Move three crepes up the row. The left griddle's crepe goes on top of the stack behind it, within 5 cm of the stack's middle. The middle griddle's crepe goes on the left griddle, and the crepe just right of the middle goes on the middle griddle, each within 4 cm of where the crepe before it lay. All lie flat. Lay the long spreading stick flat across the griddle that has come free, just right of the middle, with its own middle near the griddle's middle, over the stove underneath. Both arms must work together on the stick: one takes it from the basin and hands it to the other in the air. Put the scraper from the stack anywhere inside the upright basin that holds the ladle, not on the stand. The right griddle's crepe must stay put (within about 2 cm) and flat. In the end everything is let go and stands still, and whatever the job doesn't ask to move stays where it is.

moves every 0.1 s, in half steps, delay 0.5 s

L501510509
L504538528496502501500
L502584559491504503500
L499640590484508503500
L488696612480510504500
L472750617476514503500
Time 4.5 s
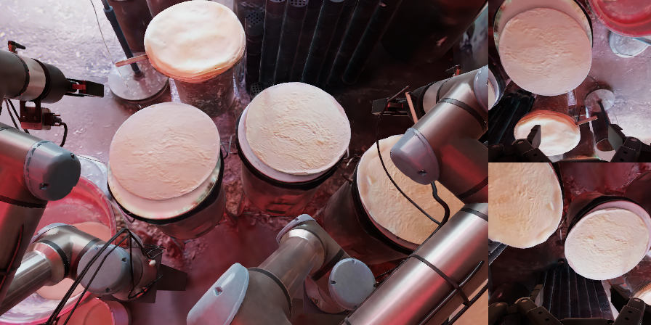C567 R589654347502589546400499506088 L407650356505587549400501509087

L472708590480510502500
L457736577479512500500
L443756555480512498500
L451706537484510497500
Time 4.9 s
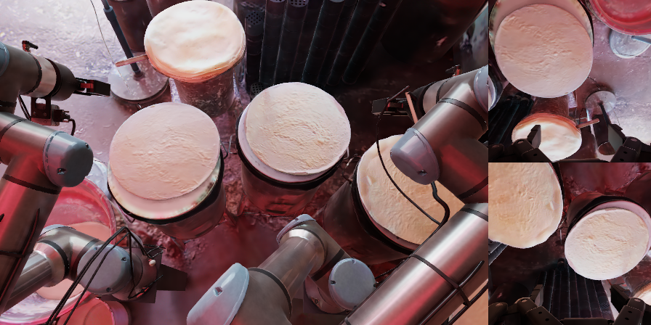C567 R589654347502589546400499506088 L408661363505589546401500511087

L440726519483510495500
L436728497483510493500
L433730481483510493500
L436710469486510491500
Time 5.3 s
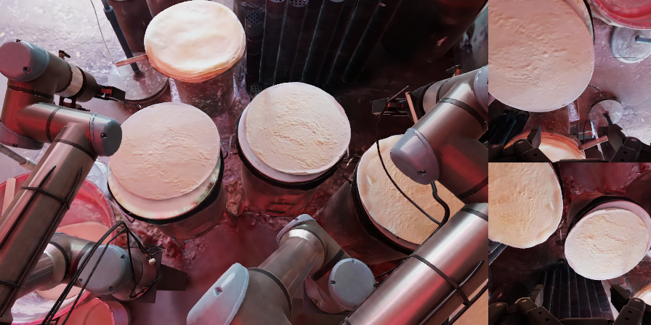C567 R589654347502589546400499506088 L404689375506593537401501515087

L449664467489508494500
L467608473493506496500
L481564481
L491534489
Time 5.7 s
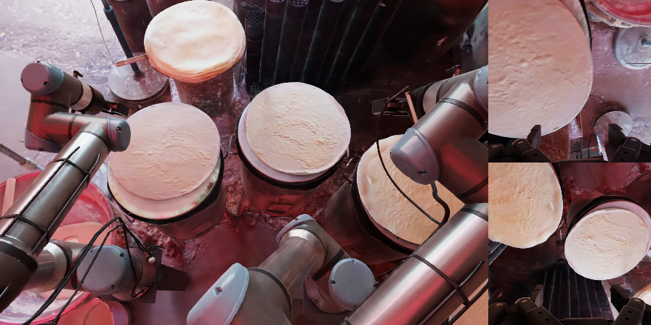C567 R589654347502589546400499506088 L398713378509595531402504519087

L495516494
L497508497
L499504497
hold
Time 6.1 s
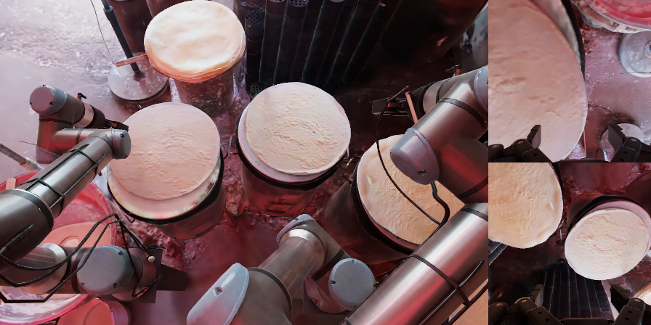C567 R589654347502589546400499506088 L391734374513596526403507522087

hold
hold
hold
hold
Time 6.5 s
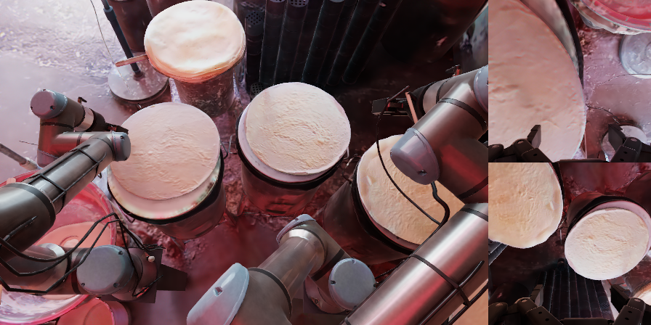C567 R589654347502589546400499506088 L390736374514596525403508523087

R499502504
R492512512497500501500
R481526526494502505500
R467544544491502508500
R447564563488504511500
R425584579484504512500
R397604593481506513500
R368624601479506512500
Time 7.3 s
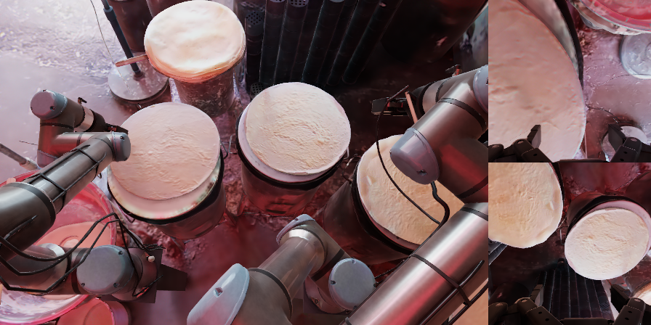C567 R588655347502589545400499507088 L390737374514596525403508523087

R336642601478508510500
R304658597477508505500
R339626571482506503500
R318634558484508499500
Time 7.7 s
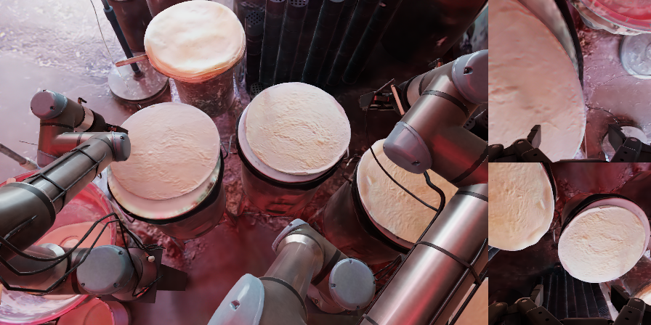C567 R582663355498591540400495508088 L390737374514596525403508523087

R296644543486508498500
R334616527489506496500
R305632514490508497500
R285642495491508495500
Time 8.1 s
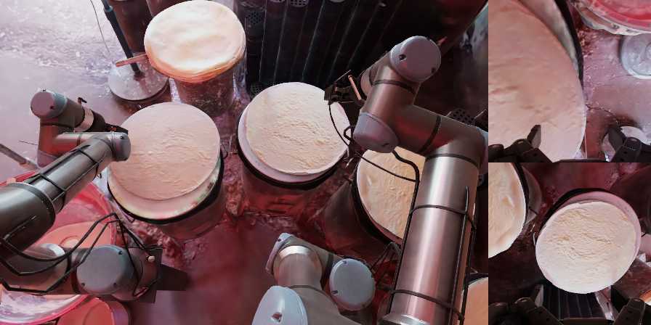C567 R562679368496595532401492512088 L390737374514596525403508523087

R325616489493506496500
R306628470495506494500
R297634451498506493500
R284644432500508492500
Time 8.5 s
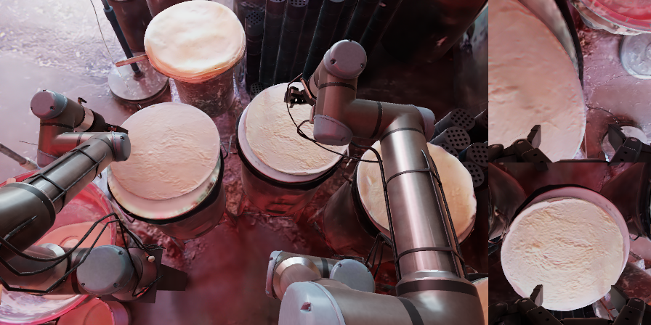C567 R541695373497596527401493515088 L390737374514596525403508523087

R330614440500506492500
R336612427502506492500
R351604421504504495500
R361598416506504495500
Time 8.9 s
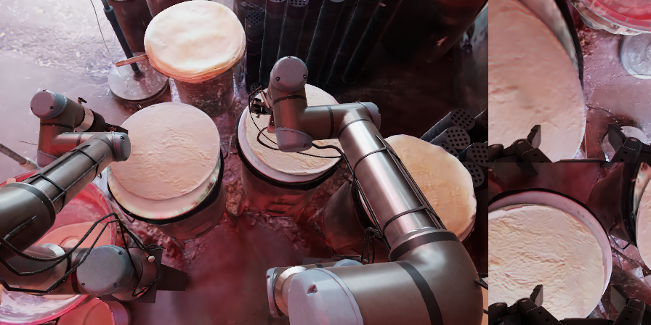C567 R518710371500597524402496518088 L390737374514596525403508523087

R380588420506504495500
R411566436503504497500
R442544457
R467526473
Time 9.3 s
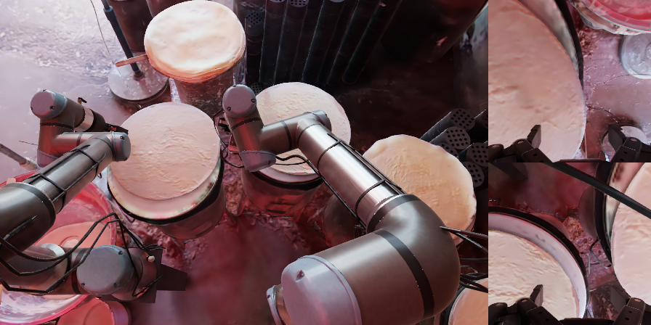C567 R496724363504597525402499521088 L390736374514596525403508523087

R483514486
R492508493
R497504497
hold
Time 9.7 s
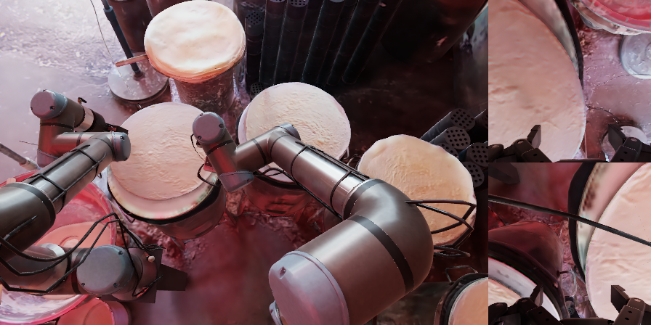C567 R482734355506596526403500522088 L390736374514596525403508523087

hold
R504498501
R504498501
R504498501
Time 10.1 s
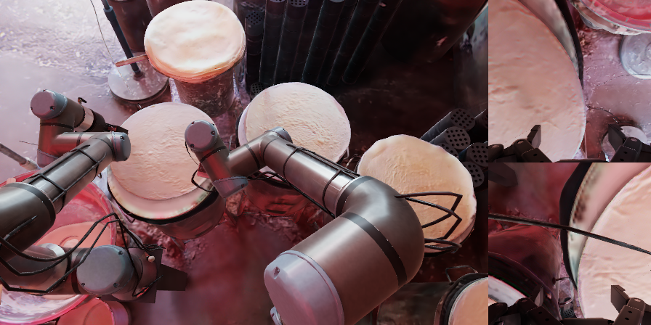C567 R480736353506596526403500523088 L390736374514596525403508523087

hold
hold
hold
hold
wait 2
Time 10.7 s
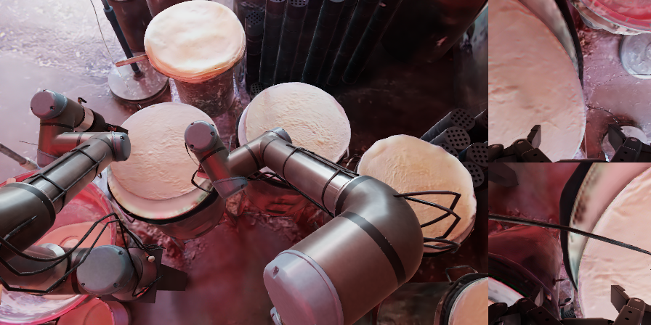C567 R480736353506596526403500523088 L390736374514596525403508523087

hold
R497502501500500500460 L497502501499500497460
R496502501500500500460 L497502501499500497460
R495502503500500500460 L495504503499498496460
R493502502 L493504502497498495490
R492502504502500501469 L493504502498500493468
R492502504502500501483 L493504502498500493484
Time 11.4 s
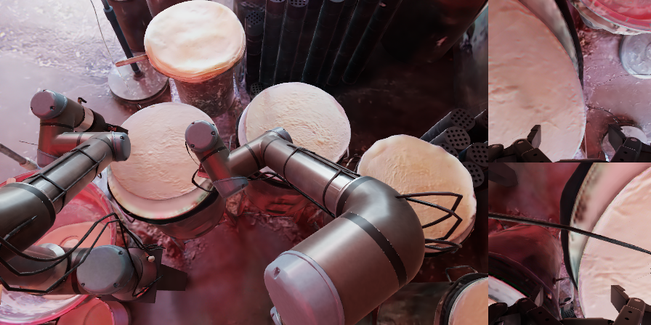C567 R480736353506596526403500523088 L390736374514596525403508523087

R492502506 L493504502498500493500
R492500506 L493504502498500493500
R492500506 L493504502498500493500
R492500506 L493504502498500493500
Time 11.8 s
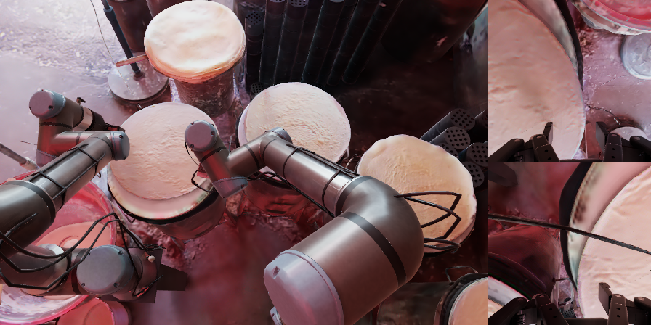C567 R480736353506596526403500523054 L390737374515596525403509522053

R492500504 L493504502
R492500504 L493504502499500496500
R494500505 L495502503
R497502503 L496504501
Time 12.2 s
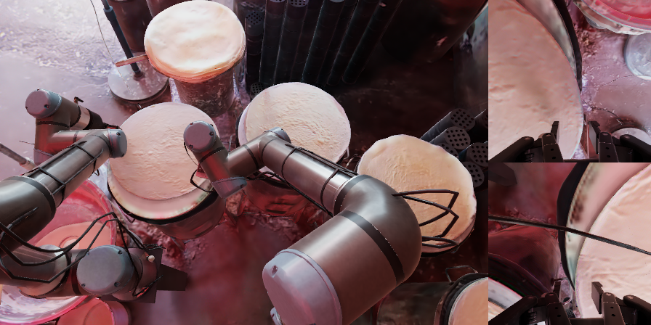C567 R479736353506596527403500523044 L389737374518595524403513522043

R497504503 L497504501
R499506502 L497504501
R499506502 L499506502
R499506502 L500506500
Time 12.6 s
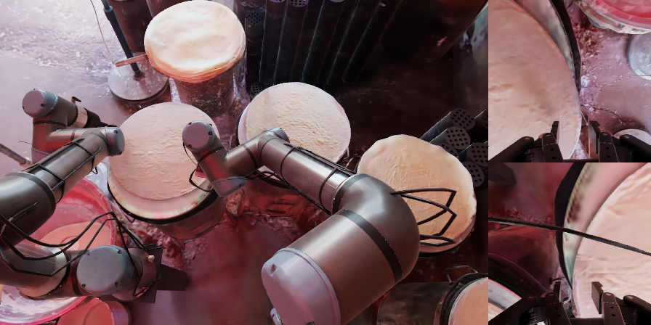C567 R478736354506596527403500523044 L388738375520595524404515523043

R499506502 L500506500
R500506500 L500506500
R500508500 L501508498
R500508500 L501508498
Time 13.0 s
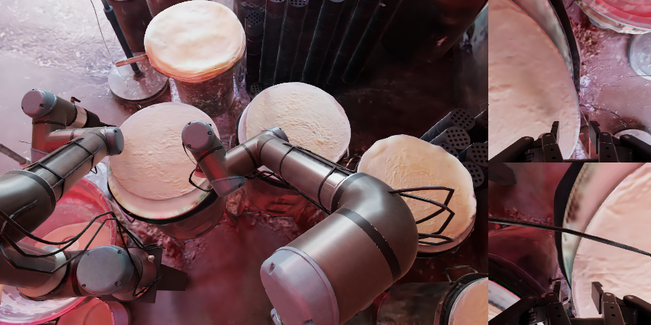C567 R478736354506596527403500523044 L388738375520595524404515523043

R500508500 L501508498
R500508500 L501508498
R501508498 L501508498
R501508498 L501508498
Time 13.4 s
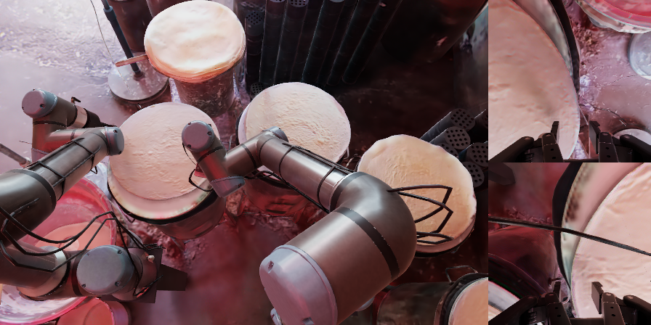C567 R478737354506596527403500523044 L388738375520595524404515523043

R503508499 L501508498
R502508501 L501508498
R502508501 L501508498
R502508501 L501510498
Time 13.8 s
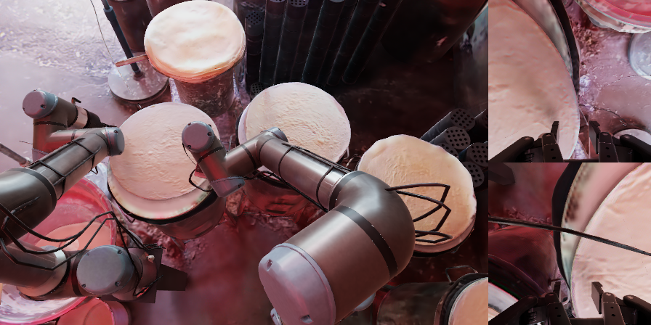C567 R477738354506596527403500523044 L388739375520595524404515523043

R500508500 L501510498
R502508501 L501510498
R502508501 L501508498
R502508501 L501508498
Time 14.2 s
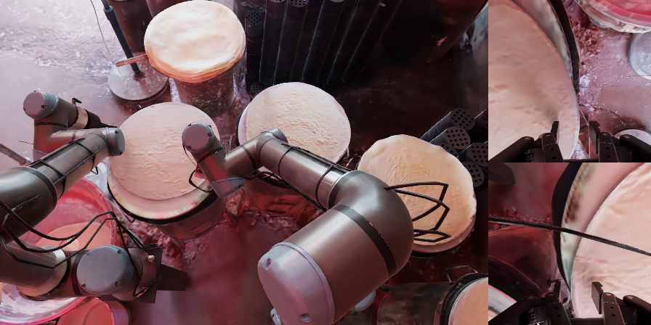C567 R477738354506596527403500523044 L388740375520595524404515523043

R502508501 L501508498
R502508501 L501508498
R503508499 L501508496
R503508499 L501508496
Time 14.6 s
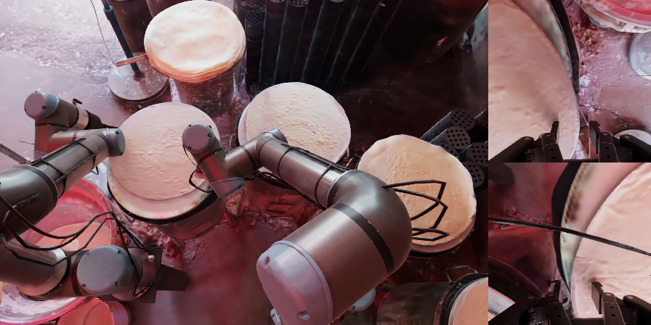C567 R477739354506596527403500523044 L388741375520595524404515523043

R503508499 L501508496
R500500500 L500500500
L500500500
hold
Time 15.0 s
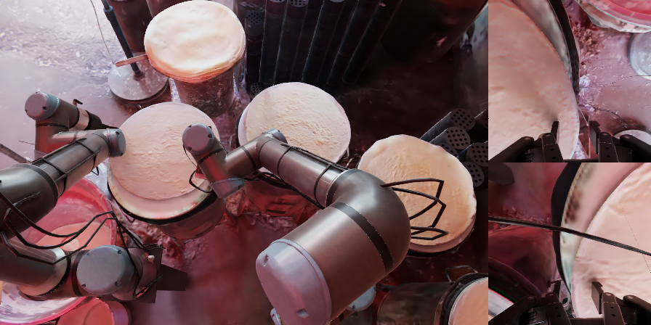C567 R477740354506596527403499523044 L388741375520595524404515523043

R500496500
R500494500
R500492500
R500494500
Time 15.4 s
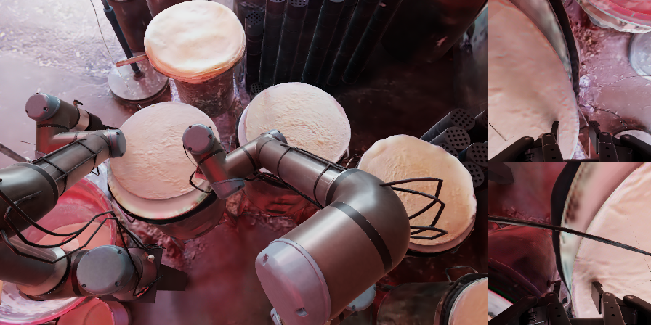C567 R477740354506596527403499523044 L388742375520595524404515523043

R499492502502500501460 L500500500500500500460
R499490502502500501460 L500500500500500500460
R499490502502500501460 L500500500500500500460
R499492502
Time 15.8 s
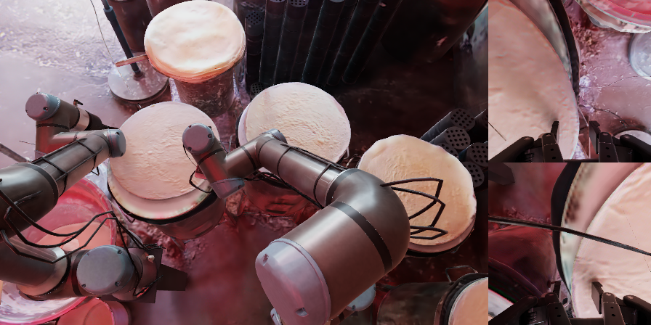C567 R477740354506596527403500523044 L388742375520595524404515523043

R499494502500500500469 L500500500500500500468
R500496500500500500483 L498500499500500500484
R498496499500500500491 L501500498500500500489
R497498501500500500491 L501500498500500500489
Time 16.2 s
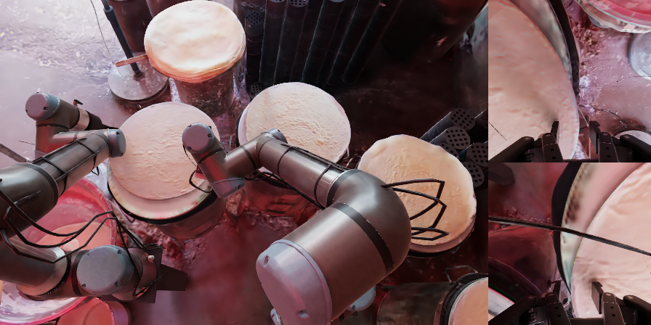C567 R478739354506596527403500523031 L388742375521595524404515523031

R497498501500500500491 L501500498500500500489
R499460523 L506460521501500504490
R500420546 L514418542501500509490
R505384564 L518378564504500514490
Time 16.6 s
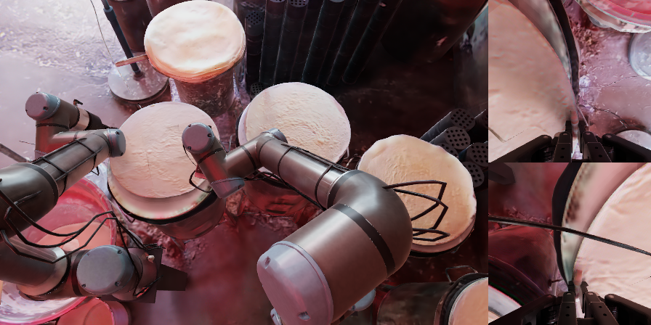C567 R478739354506596527403500523009 L388742375520595524404515523010

R511362579 L517352579503500516490
R515352586 L517338587505500516490
R514384567 L512372567504500514490
R516384568 L511370571504500514490
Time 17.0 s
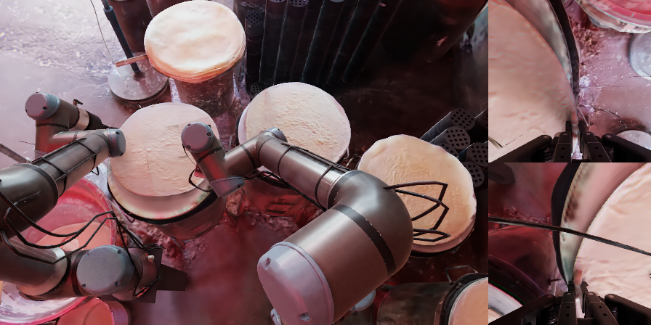C567 R477736355506596527403500523009 L388740376520595524404515522010

R518386577 L513372579504500514490
R519378592 L515364593504500514490
R522376610 L519362613505500512490
R524378623 L522366624503500509490
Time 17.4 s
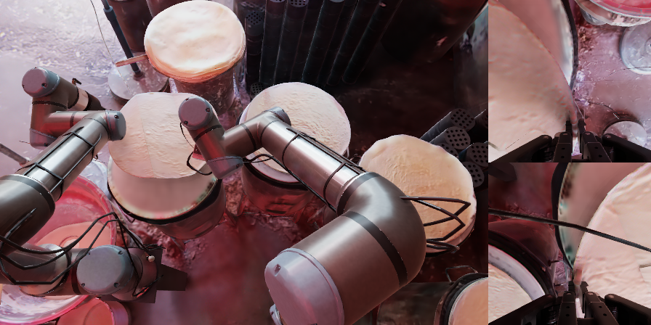C567 R478722364506596527403500523009 L390725384515596525403509523010

R521412599 L517402600
R521416605 L519408607
R523418612 L519412613
R521432601 L516426602
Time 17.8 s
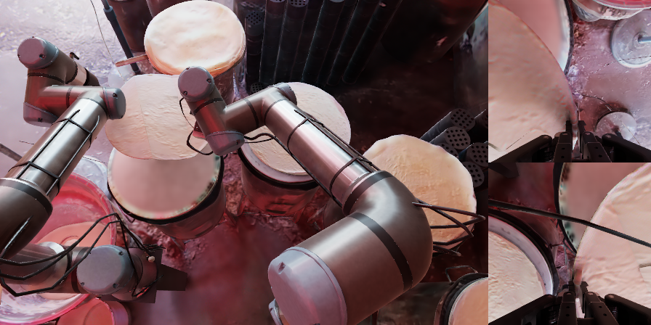C567 R479708373506596527403499523009 L392710393509596526403503523010

R519446586 L514442588
R516462570 L511456571
R514472557 L509468559
R512478550 L508472553
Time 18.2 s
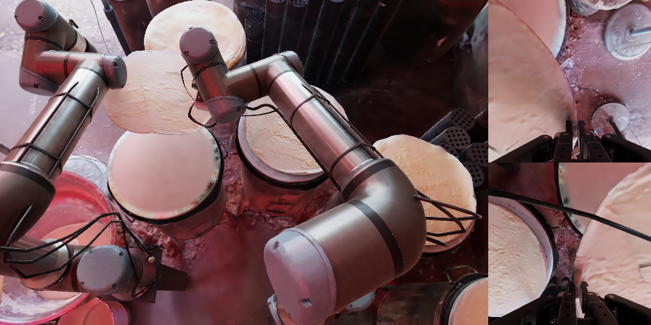C567 R482693388506596528403499523009 L394695408506596527403500523010

R510480547 L508476549
R511482545 L508476547
R509486538 L506480540
R510492541 L506488542
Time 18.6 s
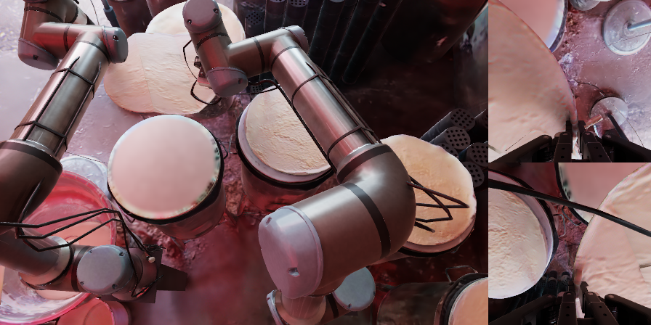C567 R484686398506596528403499523009 L396687418506596527403500523010

R510500543 L507494544
R511504545 L508500547
R510508547 L508502549
R512510550 L507504550
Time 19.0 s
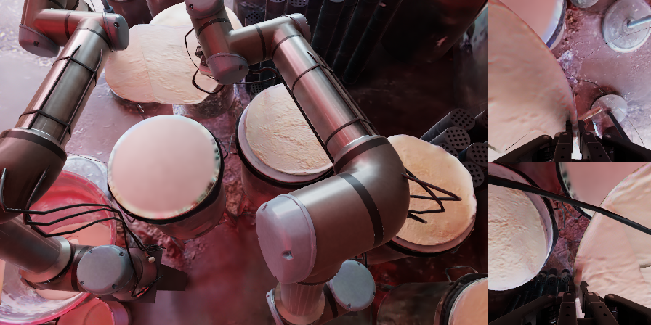C567 R485683403506596528403499523009 L397684424506596527403500523010

R512510550 L507506550
R512512550 L509506551
R510510543 L507506544
R510516541 L508510542
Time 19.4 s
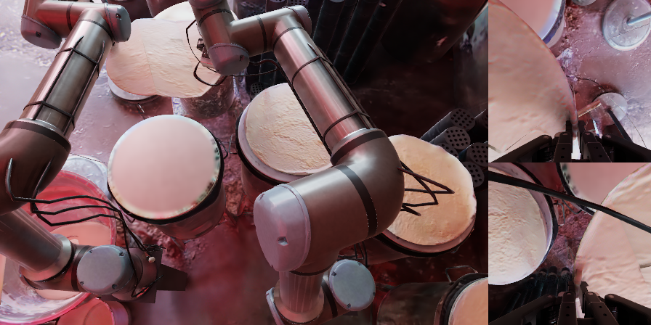C567 R485682407506596528403499523009 L397684428506596527403500523010

R508522540 L506516542
R508526540500500500491 L508520542
R510530543 L508524542
R510530543 L507526544503498499490
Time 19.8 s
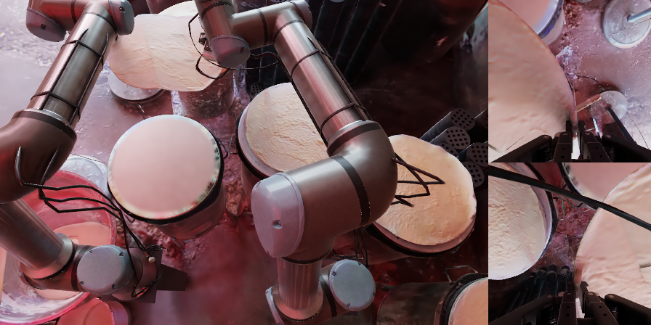C567 R486683413506596528403499523009 L398684434506596527403500523010

R510532543 L507526544
R510532543 L507526544
R509530538 L506524540
R509530538 L506524540
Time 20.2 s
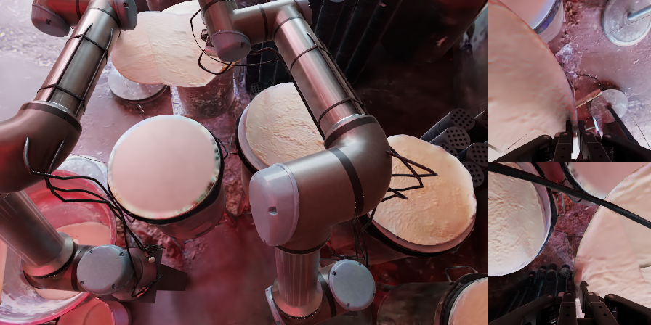C567 R487685418506596528403499523009 L399686439506596527403500523010

R509530538 L506526540
R510532541 L508526542
R510534541 L508528542
R510534543 L507528544
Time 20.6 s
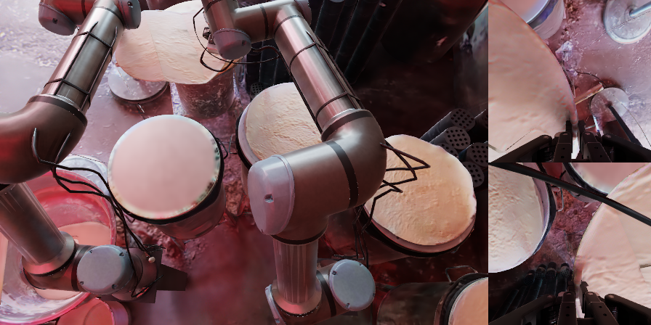C567 R488688423506596528403499523009 L400689444507596528403500522010

R510534543 L507528544
R510534543 L507530544
R509532538 L506526540
R509532538 L506526540
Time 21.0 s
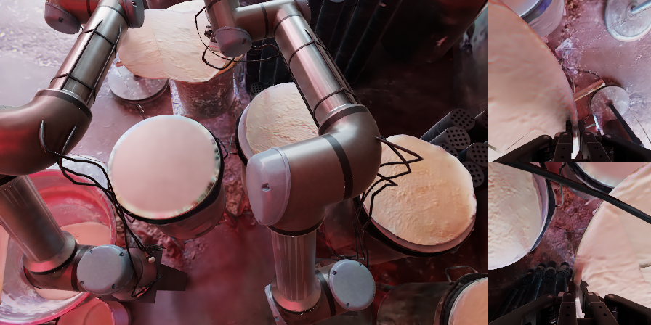C567 R489690427506596528403499523009 L401692448507596528403500522010

R509532538 L506526540
R509532538 L508528540
R508534540 L508528542
R510534541501500498491 L508528542
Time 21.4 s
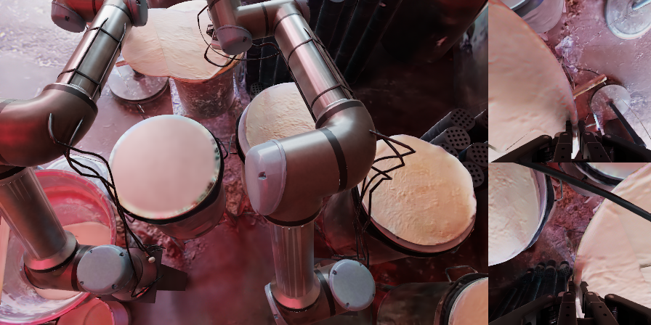C567 R490694433506596528403499523009 L402695453507596528403500522010

R510534543 L507530544
R510534543 L507530544
R509532538 L506526540
R509532537 L507526538
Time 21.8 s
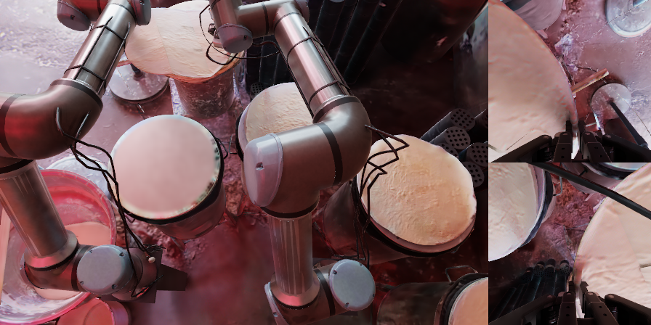C567 R490697436506596528403499523009 L402698457507596528403500522010

R509532537 L507526538
R511534539 L508528540
R510534541 L508528542
R510534543 L508530542
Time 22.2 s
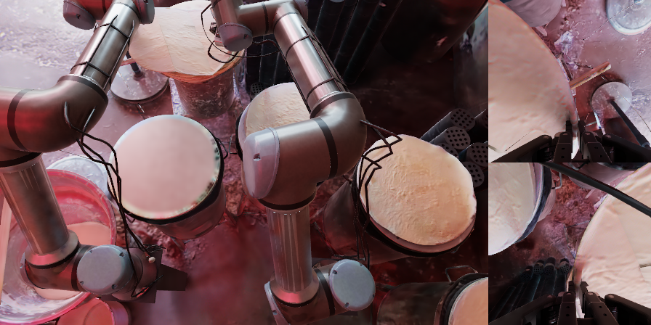C567 R491700441506596528403499523009 L403701462507596528403500522010

R510534543 L507530544
R510536543 L508530542
R509532537 L507528538
R509534537 L507528538
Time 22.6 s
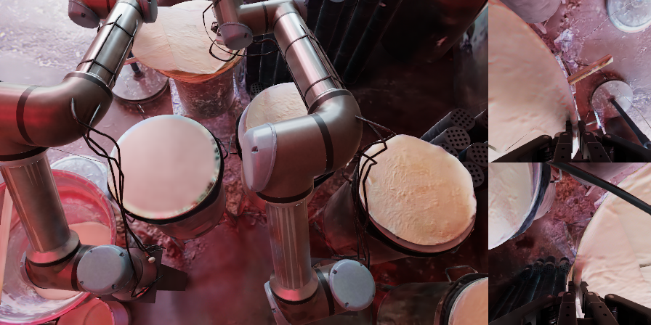C567 R492703445506596528403500523009 L404704466507596528403500522010

R509534537 L507528538
R511534539 L506530540
R511534539 L508530540
R510536541 L508530542
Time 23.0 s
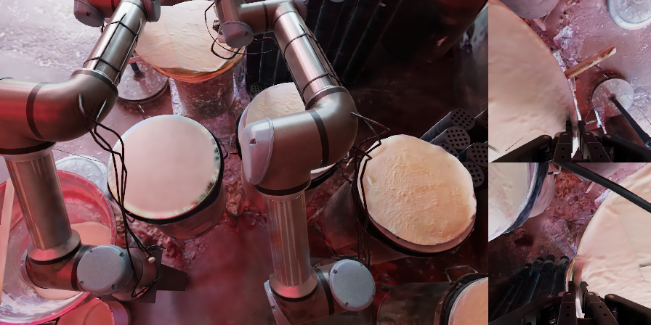C567 R493707451506596529403500523009 L405708472507596528403500522010

R510536541 L508530542
R511536539 L508530542
R509532537 L507528538
R510532535 L506526535
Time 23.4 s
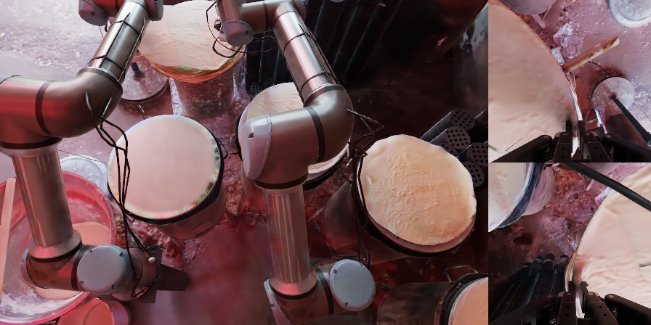C567 R493710455506596529403500523009 L405711476507596528403500522010

R509530530 L504524533
R510528528 L503524530
R509526526 L504522528
R509526524 L504520526
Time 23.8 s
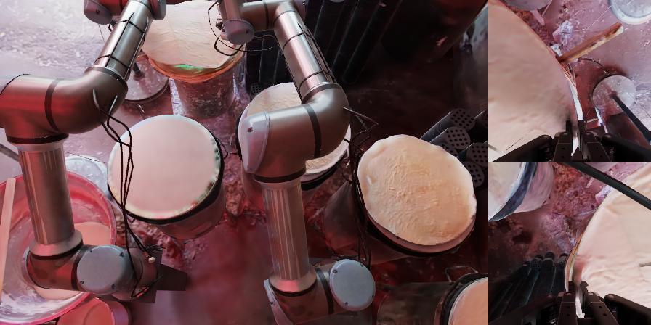C567 R494713460506596529403500523009 L406714481507596528403500522010

R508524521 L503518524
R509522519 L504518522
R509522518 L502516520
R507520517 L503516518
